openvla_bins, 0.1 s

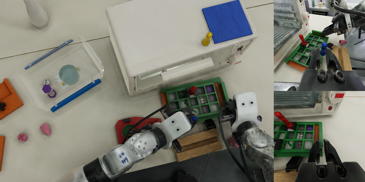R 241 34 811, -16 -57 80, 98 -20 5, 9. L 141 73 767, 81 -33 49, 49 84 -23, 10. Camera 819, 0 -26 -97

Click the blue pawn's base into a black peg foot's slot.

128 128 128 128 128 128 0 128 128 128 128 128 128 0
